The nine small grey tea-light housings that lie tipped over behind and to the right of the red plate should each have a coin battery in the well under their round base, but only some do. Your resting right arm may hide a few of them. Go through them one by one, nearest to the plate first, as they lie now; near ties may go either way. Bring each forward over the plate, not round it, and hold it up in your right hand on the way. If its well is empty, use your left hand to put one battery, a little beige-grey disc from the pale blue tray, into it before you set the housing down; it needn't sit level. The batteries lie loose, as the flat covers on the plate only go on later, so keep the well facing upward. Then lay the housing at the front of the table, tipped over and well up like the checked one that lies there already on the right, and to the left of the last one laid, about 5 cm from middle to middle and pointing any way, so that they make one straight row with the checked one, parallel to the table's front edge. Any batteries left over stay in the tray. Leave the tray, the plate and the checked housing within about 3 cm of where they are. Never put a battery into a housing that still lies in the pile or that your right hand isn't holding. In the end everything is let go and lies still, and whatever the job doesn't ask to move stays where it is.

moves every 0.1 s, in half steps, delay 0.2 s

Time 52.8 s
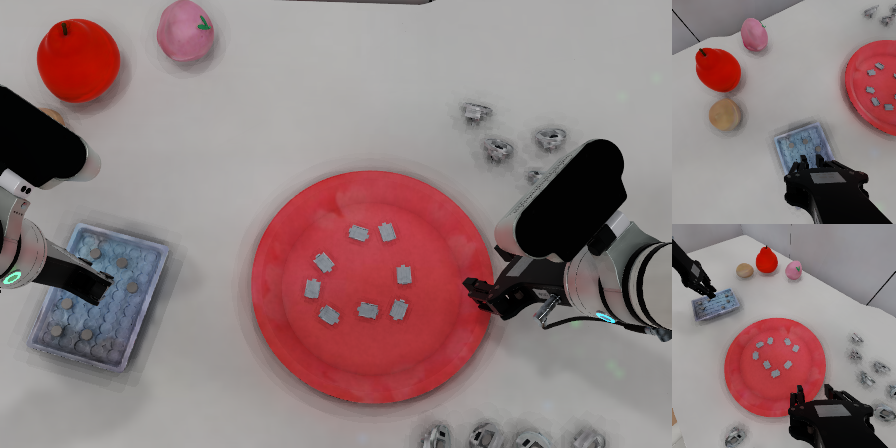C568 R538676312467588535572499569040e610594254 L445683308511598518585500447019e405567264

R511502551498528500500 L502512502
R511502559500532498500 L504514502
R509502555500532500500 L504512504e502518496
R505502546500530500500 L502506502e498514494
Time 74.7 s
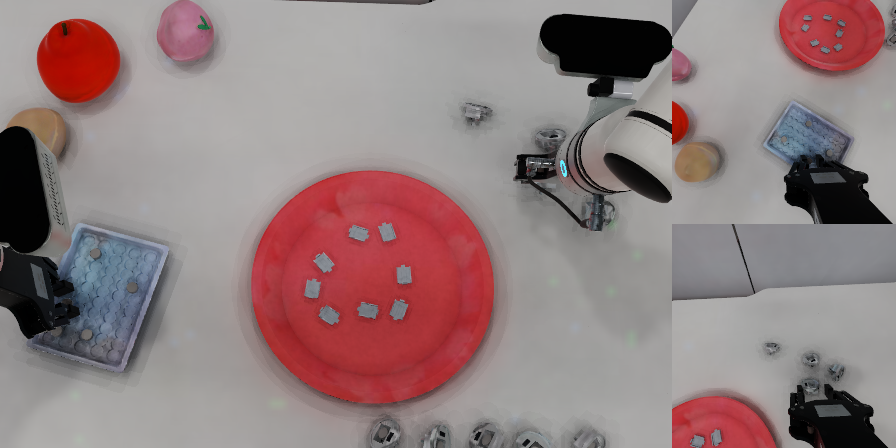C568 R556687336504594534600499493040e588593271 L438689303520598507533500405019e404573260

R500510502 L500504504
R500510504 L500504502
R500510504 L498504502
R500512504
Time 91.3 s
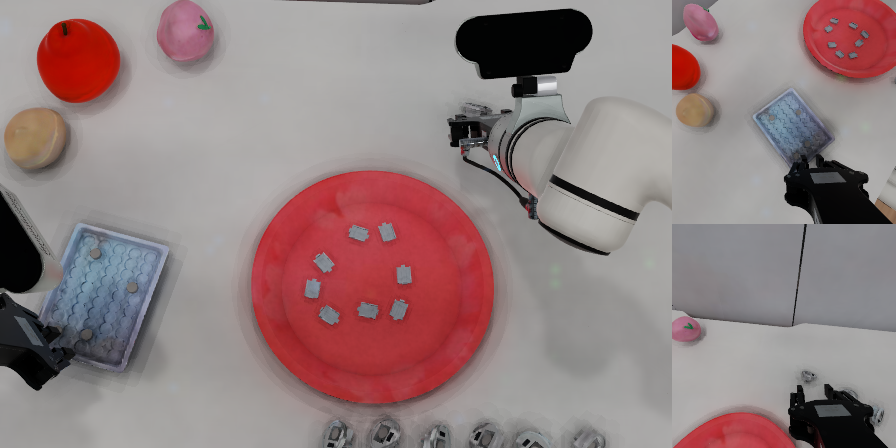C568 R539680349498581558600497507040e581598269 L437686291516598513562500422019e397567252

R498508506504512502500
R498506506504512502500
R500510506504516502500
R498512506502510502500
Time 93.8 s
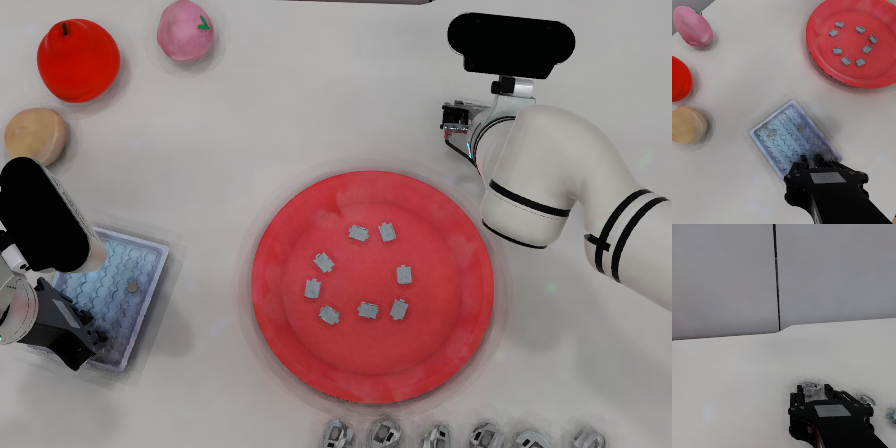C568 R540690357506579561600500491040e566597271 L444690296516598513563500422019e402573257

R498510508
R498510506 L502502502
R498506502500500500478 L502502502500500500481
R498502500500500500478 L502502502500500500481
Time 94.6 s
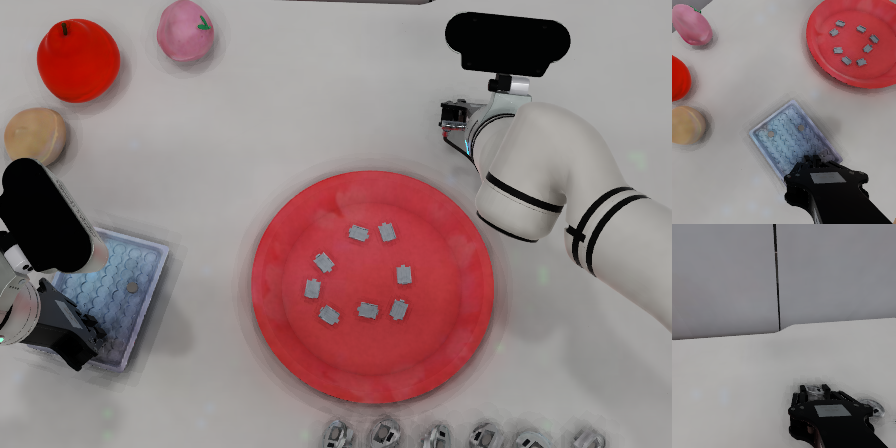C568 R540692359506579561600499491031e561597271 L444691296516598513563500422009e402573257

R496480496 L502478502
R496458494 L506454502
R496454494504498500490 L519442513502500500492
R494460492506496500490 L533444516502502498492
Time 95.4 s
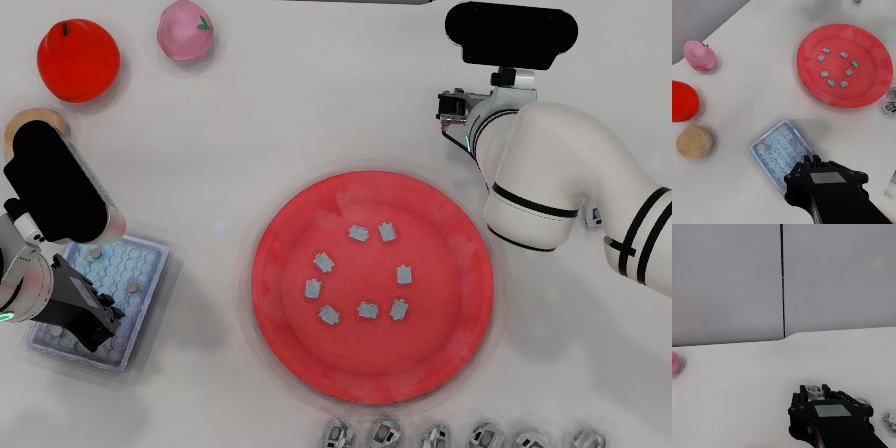C568 R538681356503576565600501494031e574597271 L452677299517598513562499422009e403566261

R491482477510492501490e530502494 L559468519502504498492
R487478479512492501490e529502492 L561468521502504496492
R489480481512490499490 L561468517
R487482475512490501490 L559470515502502498492
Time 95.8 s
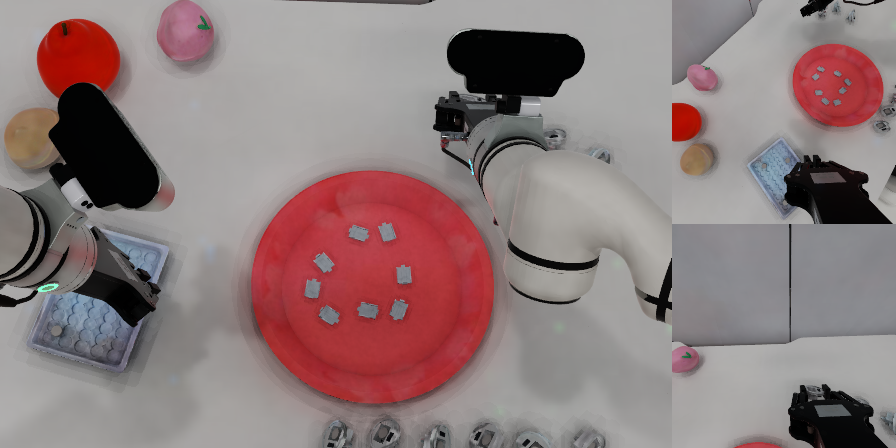C568 R535676352498570572600502501031e580599269 L464670303519597515561500421009e407564267

R487480473514490501490 L565468518
R489486475512492501490 L553474515502504496492
R487484473512490501490 L553474517
R484480469516488501490 L555472517502500498492
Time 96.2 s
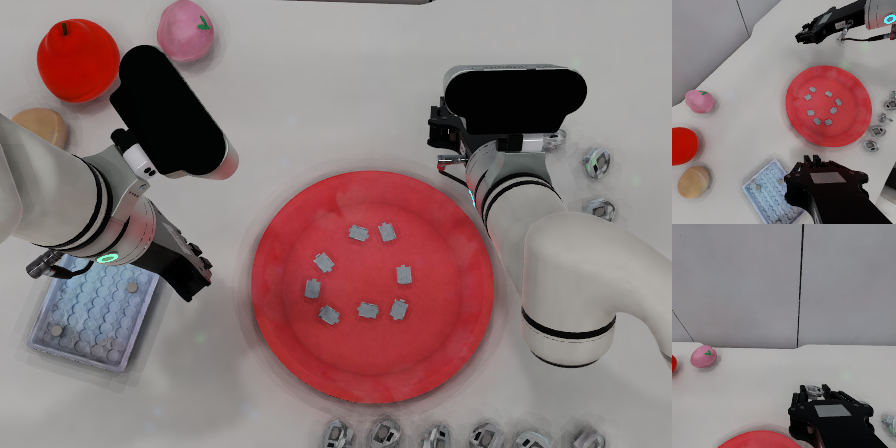C568 R532672348493562578600502508031e585601265 L475665306521596516560500420009e413564272

R489488477510492503490 L545478513
R489492473508494502490 L538482510502504498492
R484480471516490501490 L543478514502502498492
R478480461518486501490 L553472517502502494492
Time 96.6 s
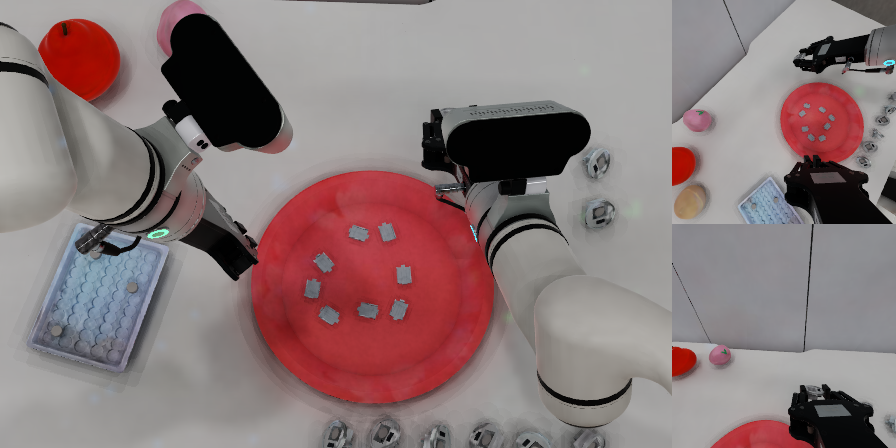C568 R530668344487555583599502514031e588604261 L483661309522596517559500419009e418563276

R476480461516488501490 L549476513
R480482463516488501490 L541478512502502498492
R480482465518488503490e515524453 L543478510502502496492
R482484467518486503490e515526447 L536482510502502496492
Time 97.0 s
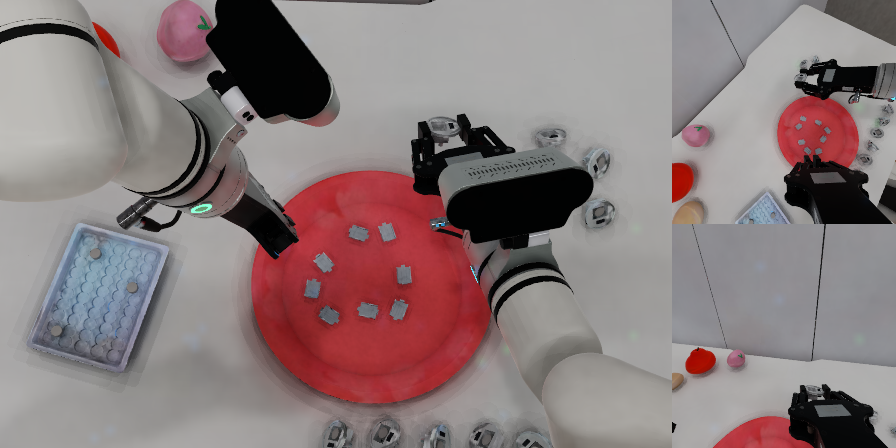C568 R525663337479543588597500523031e591607255 L493655312525595518558500419009e423562279

R484488467516488503490 L534484510502502496492
R490492471516488501490 L530484508
R487490475516488501490 L528486506502502496492
R491492479518488499490e506516456 L526488505
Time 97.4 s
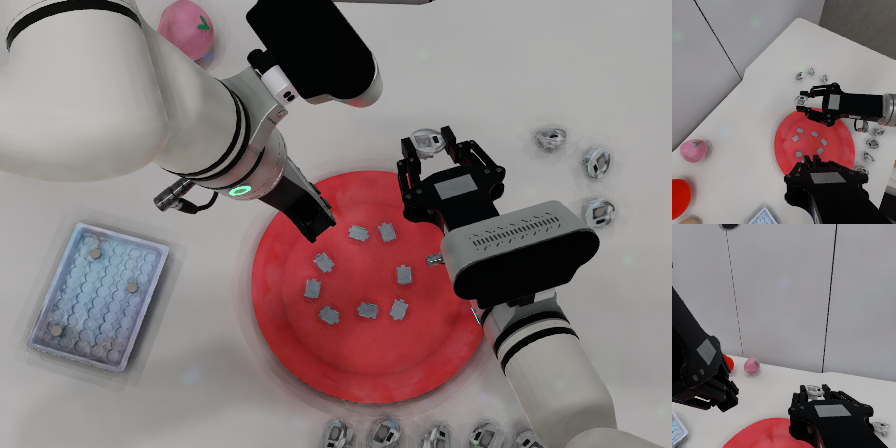C568 R521659331469530590595499532031e593611247 L500652314527594519557500418009e427561281

R493492482518488499490e505518452 L524488507502502496492
R497500480516490501490 L524488507
R495496484518488501490 L520490505502502496492
R493496484518488499490 L520490503
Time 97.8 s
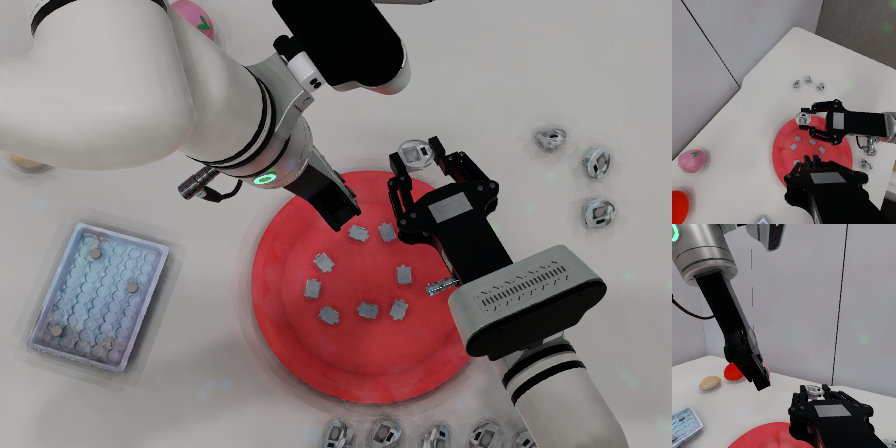C568 R518656327461517590591496540031e594613241 L504650316530593520556500417009e430561283

R495494488518488499490e495508480 L516492505
R496496492512492499490e496510472 L510494503
R504506494510496499490 L508494502
R496496492514490501490 L512494503
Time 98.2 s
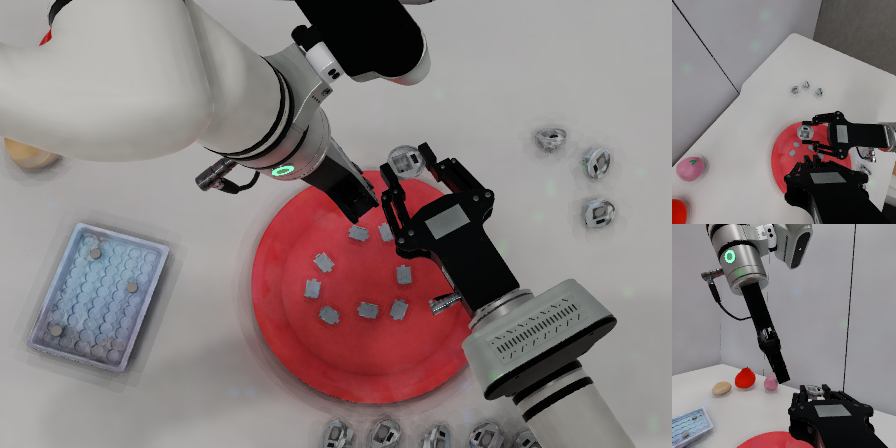C568 R517654324453506588588490547031e593614240 L507648317531593521555500416009e432561283

R493496490516490499490 L514492503
R494494492514492499490e485510487 L512494501
R494498494506494500490e491508481 L506496500
R506506500
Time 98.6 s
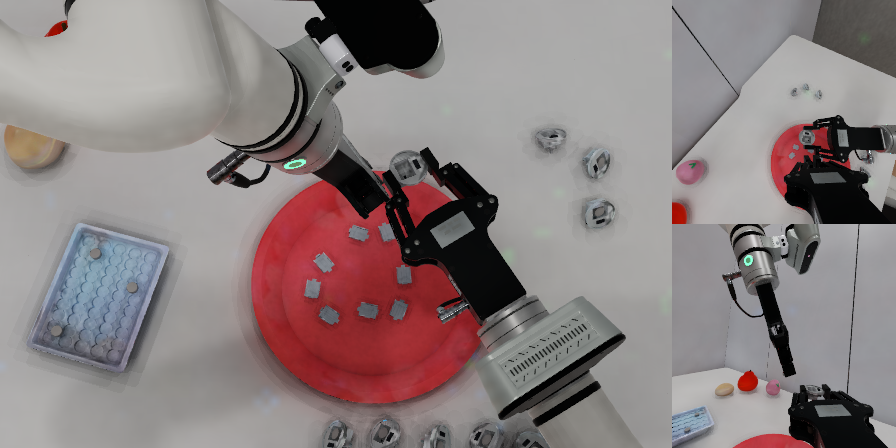C568 R515652322447497585584486552031e591615239 L509647317531593521555501416009e433560284

hold
hold
hold
L512504507
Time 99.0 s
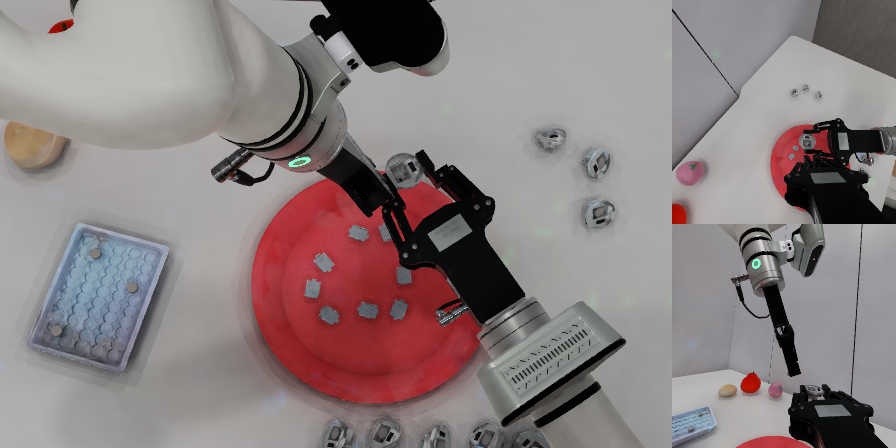C568 R516653322447497585584487552031e590615237 L510647317531593521555500416009e434560284

L523508513
L531512514
L531514512
L527512512
L524510509
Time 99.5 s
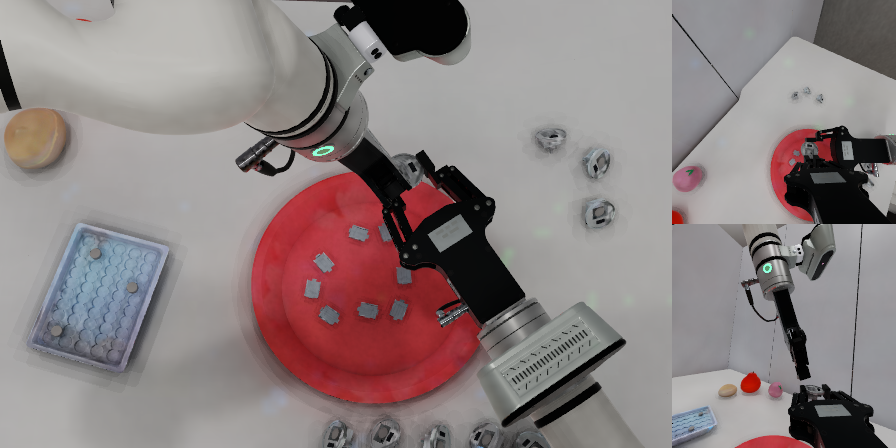C568 R516653322447497585584487552031e590615237 L514649321531593521556500417009e439562285

L516506505
L508504500
L502502500500500500514
L500502500500500500507
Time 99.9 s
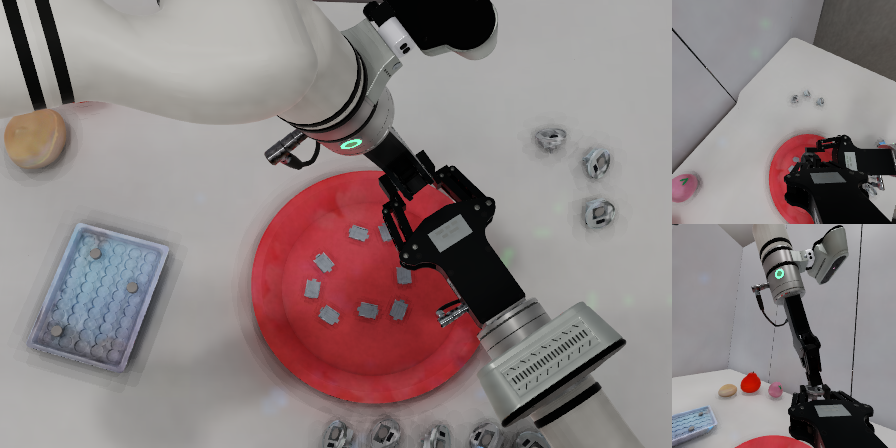C568 R516653322447497585584487552031e590615237 L517650322531593521555500417009e442563286

hold
hold
hold
hold
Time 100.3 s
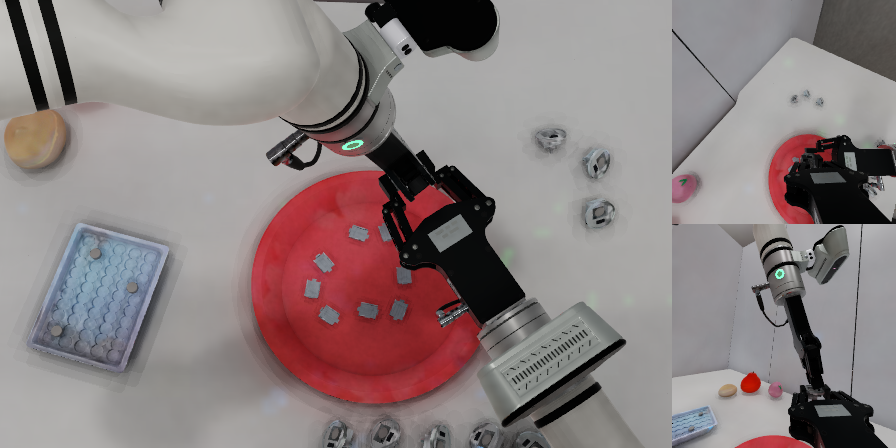C568 R516653322447497585584487552031e590615237 L518651322531593521555500417016e442563286

L490492495
L481484489
L455468478
L438458467
L453472483
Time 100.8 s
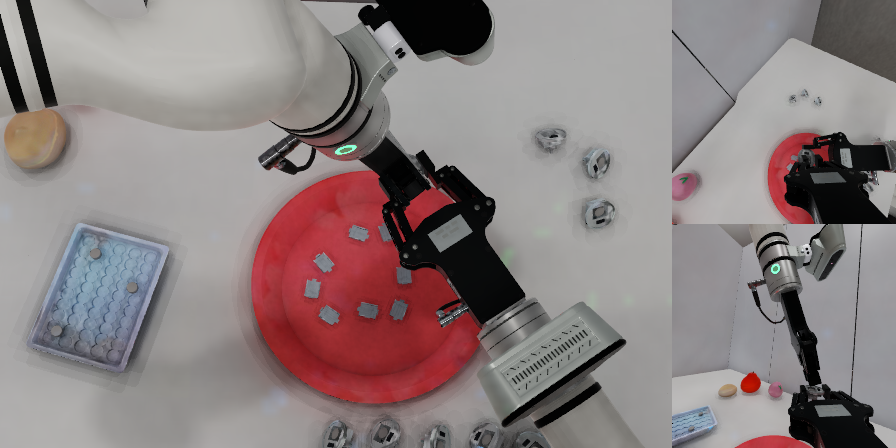C568 R516653322447497585584487552031e590615237 L515647318532593520554500416016e439561285

L476492501
L494498502
L496498502
L496498502
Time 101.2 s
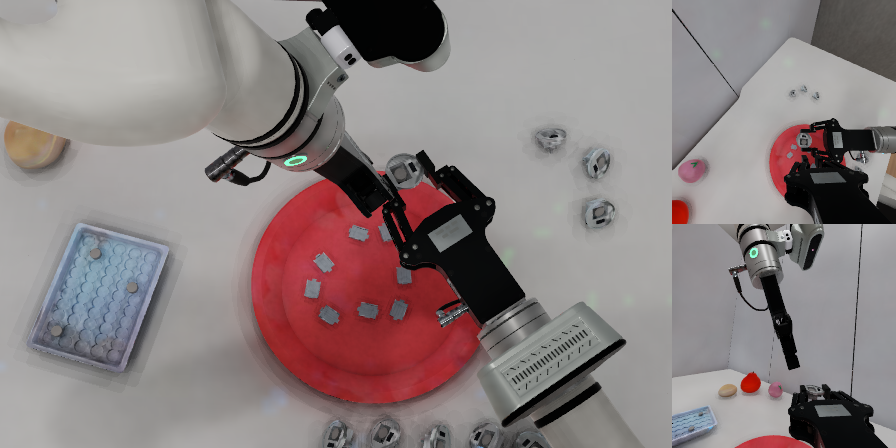C568 R516653322447497585584487552031e590615237 L509644316531593521555500416016e432558284

hold
hold
hold
hold
hold
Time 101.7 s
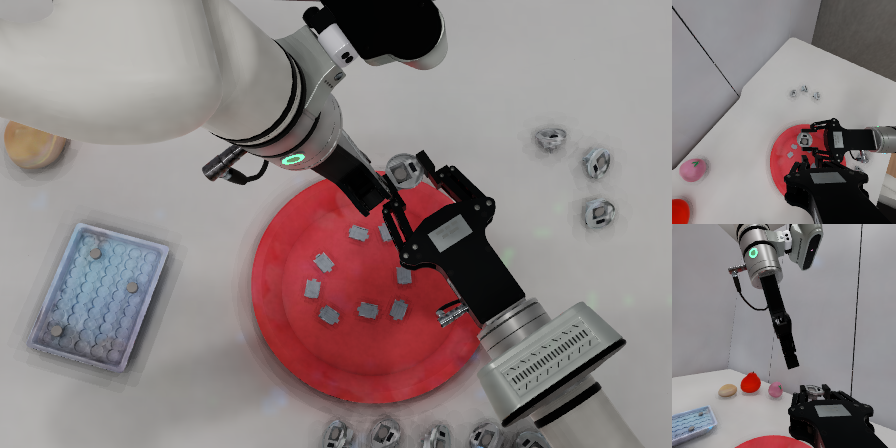C568 R516653322447497585584487552031e591615237 L509644316531593521555500417016e430558283

R489510479496496494490 L474506495
R478520459493490490490 L449510489
R469528444487486487490 L428514490
R469530440485484485490e532494460 L426514490500496500500
R478518457488488491490e522498461 L448510493
R482518461489490489490 L448510493
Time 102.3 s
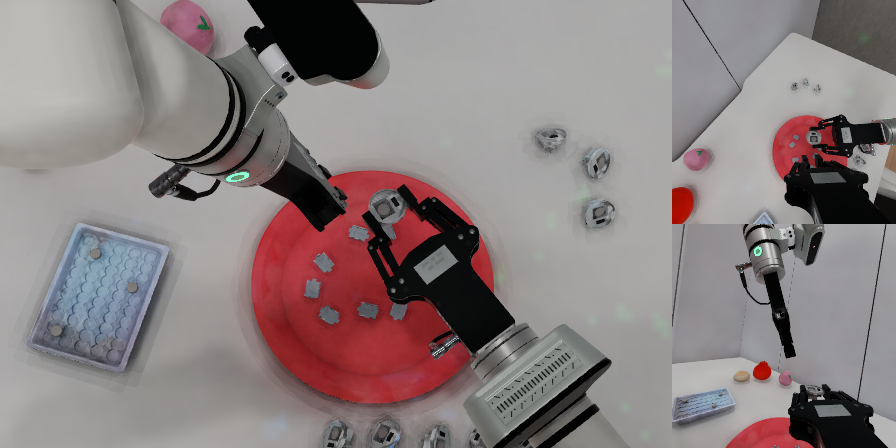C568 R510659312440509579577483561031e595614233 L498646313532593520556499417016e422558279

R473524450485486485490 L441510489
R478518459488488491490 L448510493
R480516461488488491490 L448508493500496500500
R473526446487484487490e506500460 L443510489
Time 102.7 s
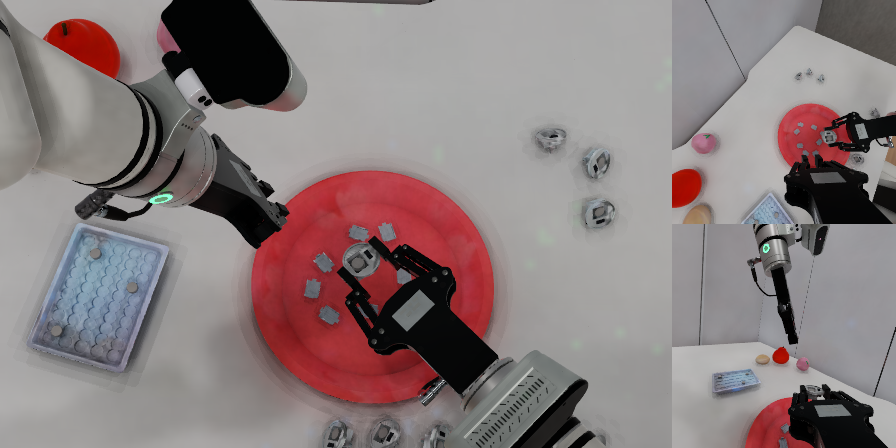C568 R506663304435520573571482568031e599613227 L487648311531593521556500417016e413557273

R476516459488490491490e500502460 L448510491
R480518463489490489490 L448510491500496502504
R471518452485486489490 L441510487
R478512463488490493490 L450510491
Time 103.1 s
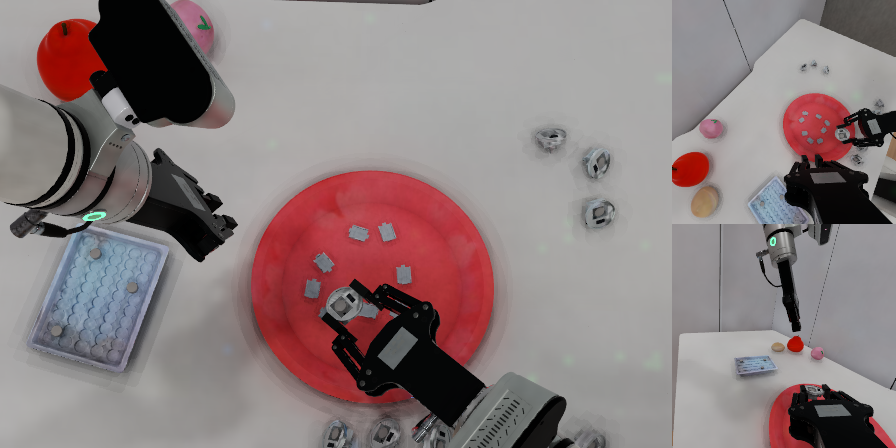C568 R502668295431533565562481576031e600613220 L478649309531593521557500418017e407556267

R478510465488490493490 L448510491
R474518459487484485490 L441510489500498498500
R480508471486490493490 L453510489
R481506479486494495490e454508467 L456508494
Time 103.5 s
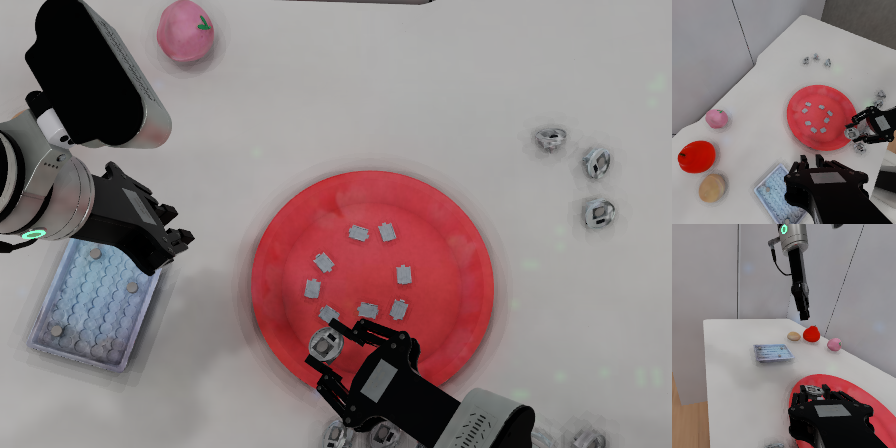C568 R498674286429546553551481584031e595615211 L467652306531593521557500418019e401554260

R480514471487486487490e462508490 L452508493502498500500
R476516465485480483490 L439514489500494502500
R478514471485482485490 L445514489
R479514477485482485490 L450514491
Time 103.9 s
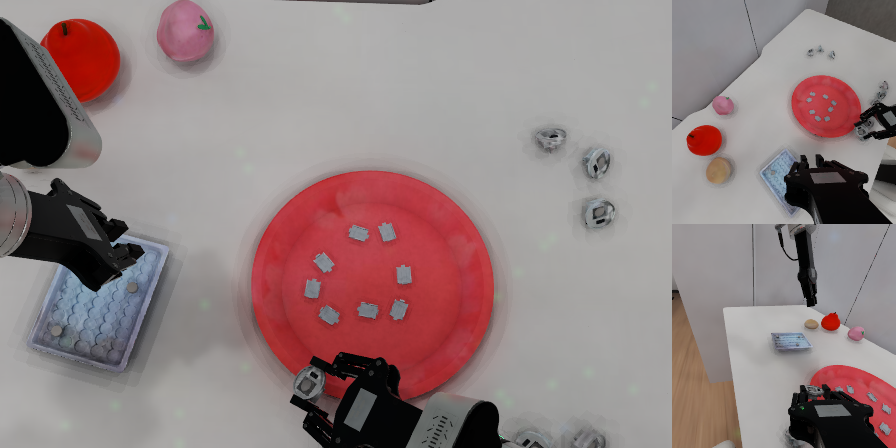C568 R495678280429558541542487590031e584617204 L457654304530593522558500419019e397553254

R481514479485480483490e501514562 L454514491500494500500
R481512485485480483490e511512583 L460516494
R485516483487476481490 L464518494
R491520485489480483490 L470518494
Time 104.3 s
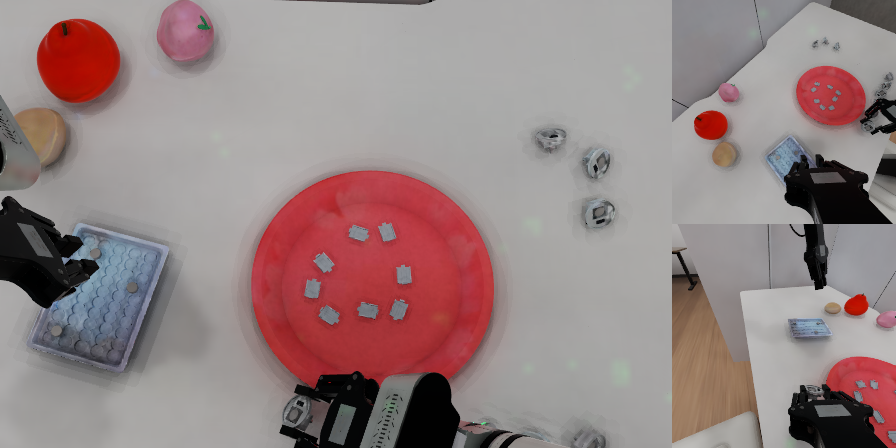C568 R492682275433570524529495595031e581619213 L448656303530593522560500420019e394553248

R489518489489484487490e504498576 L474518495500496498500
R490518493494492494490e517494561 L480518497
R498520496500494498490 L482520495
R500522494 L488518497500498500500
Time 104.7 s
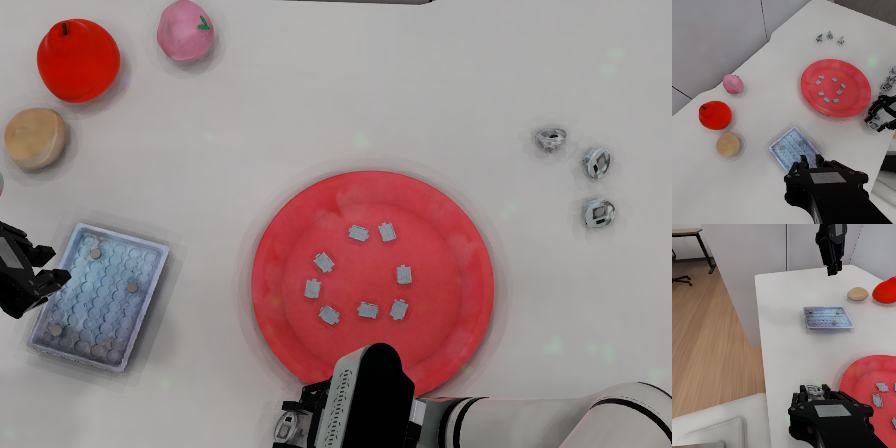C568 R490686273437577512519500598031e581620225 L443660302530593523561500421019e393554245

R498518498 L490518497
R496514498e517492525 L494518500
R494510498e520490531 L496518500500498500500
R502510498 L500512500
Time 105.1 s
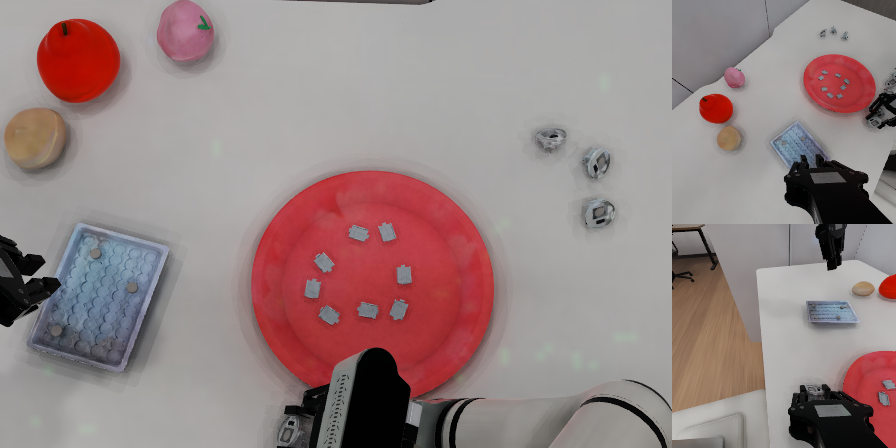C568 R490690272437577511520502598031e583619229 L440663301529593523562500421019e393556244

R500508498 L500512500
R496506498 L498514500
R496504498e511492523 L498514498
R496500498e515490527 L498514500
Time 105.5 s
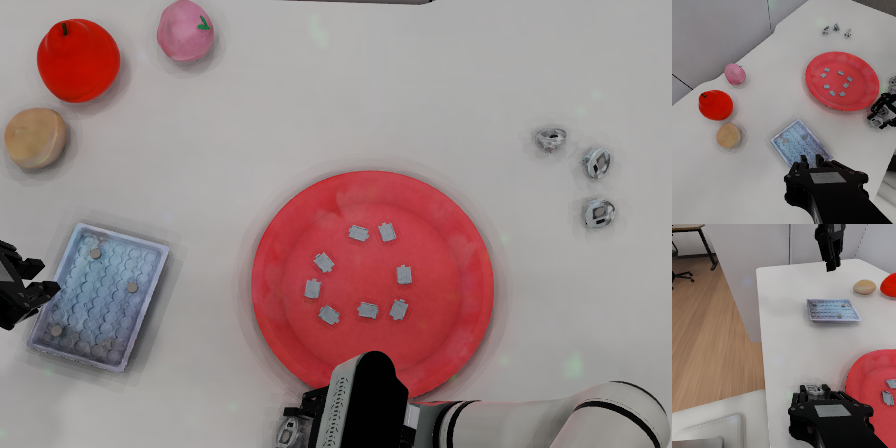C568 R491692272438577511519501598031e586618232 L440665301529593524562500422019e393558244

R502502500502498498514 L500510500
R500502498502498498506 L502504500
R496500496
R494498496e505496510
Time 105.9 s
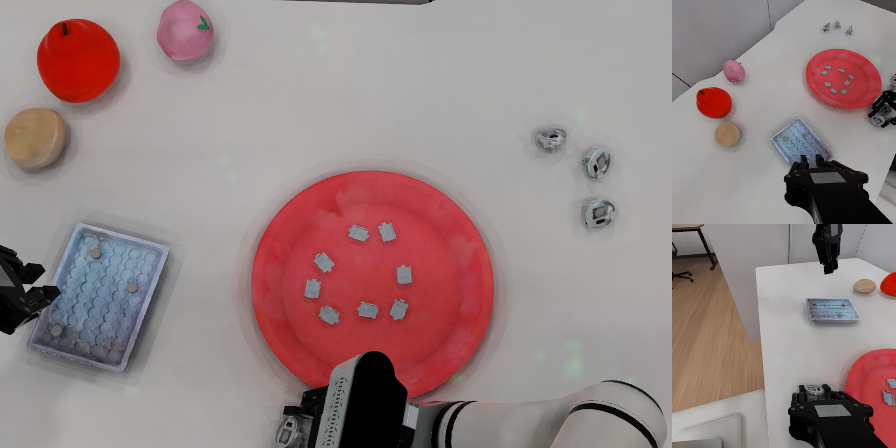C568 R491692272438578512519500598039e587617235 L439667301529593524562500422019e393559244

R496498498e505496510
hold
hold
hold
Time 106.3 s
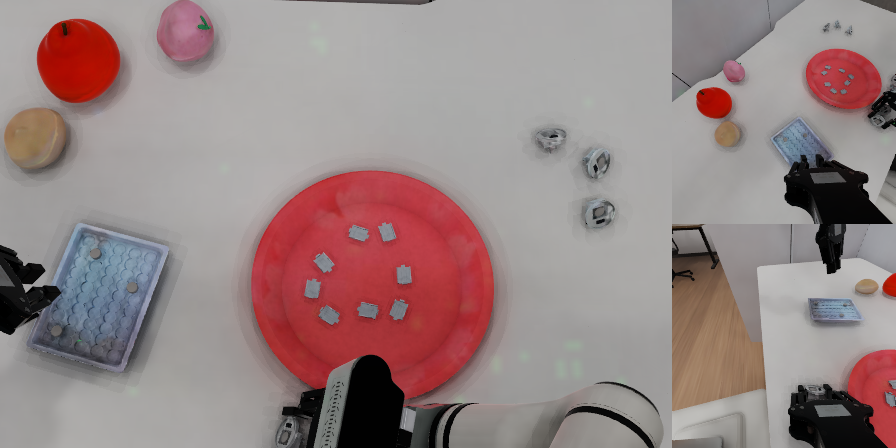C568 R490692272438578511518500598037e587617236 L439667301529593524562500422019e393559244

hold
hold
hold
hold
hold
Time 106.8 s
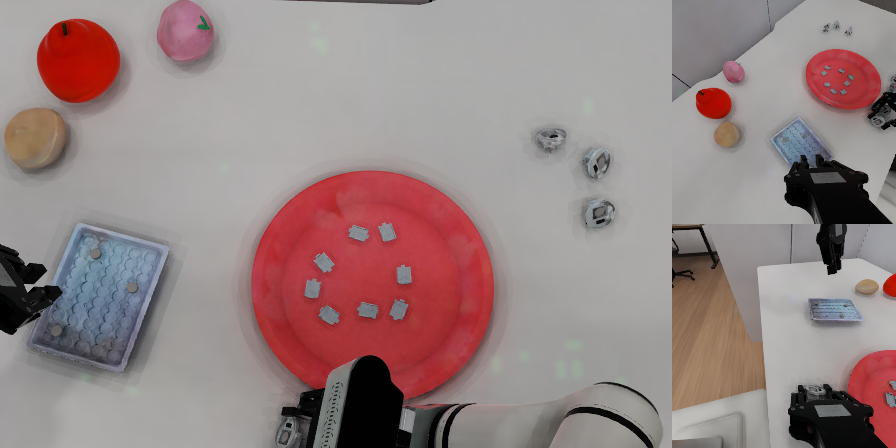C568 R490692272438578511518500598037e588617236 L439667301529593524562500422019e393559244

R512476499
R522452497
R543442510500506500505
R559444519498512500505
R568464530498514498500e554474503
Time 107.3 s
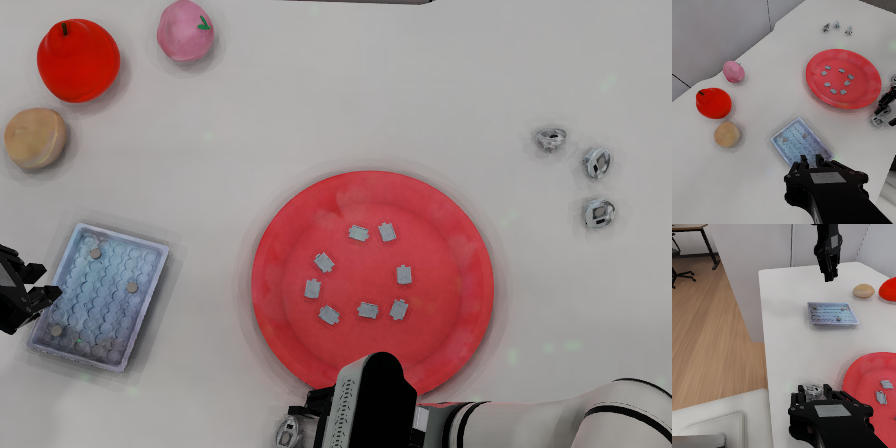C568 R493686272438577512519500598037e591615236 L439667301529593524562500422019e393559244

R566478536498514496500e550472507
R562486537500512496500
R558490537500512498500
R562496539498514498500
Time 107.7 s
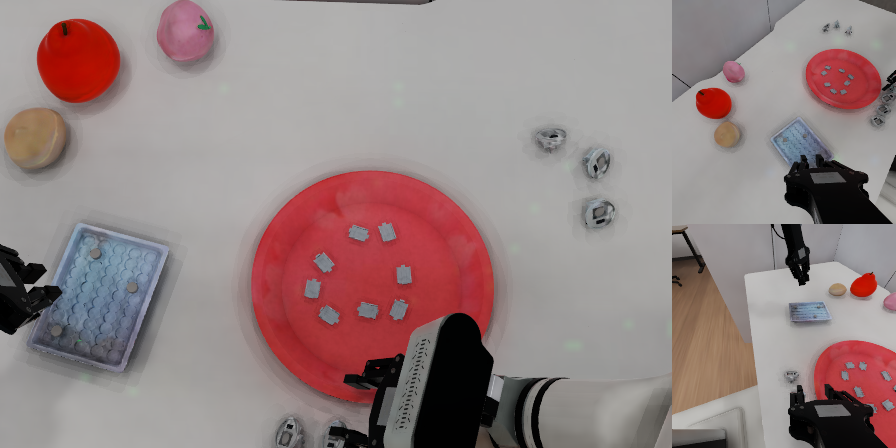C568 R507678278440578517529501596041e601611235 L439667301529593524562500422019e393559244

R562498541498514498500
R562500541498512498500
R566502542498514496500
R566500544498514496500
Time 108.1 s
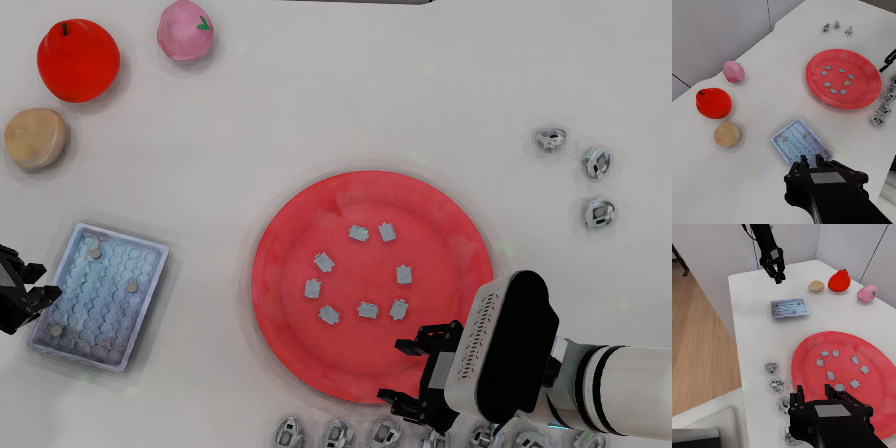C568 R518677286442579521537503593041e608606235 L439667301529593524562500422019e393559244

R562500541498514498500
R566502544498514496500
R562500541498514496500
R562498541498514498500
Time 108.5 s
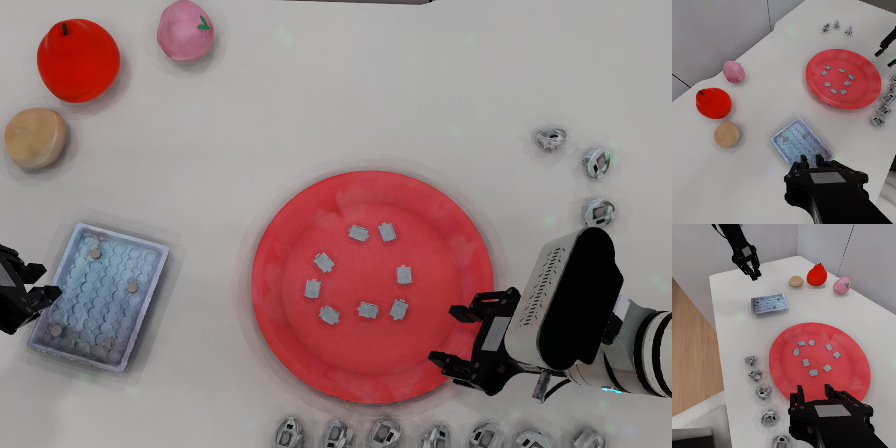C568 R530677294446580525546503589041e613602236 L439667301529593524562500422019e393559244

R564500544498516498500e524472509
R554502537498514496500e518476509
R554500535498514496500
R558498537498518498500
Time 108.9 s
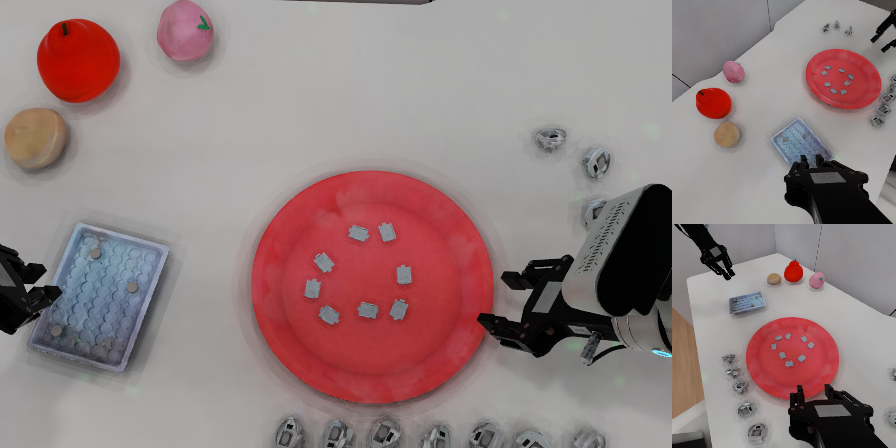C568 R541677302450582529554503584041e616598237 L439667301529593524562500422019e393559244

R545500528498512498500
R537500524498512498500
R544500530498516498500
R554500535498520496500
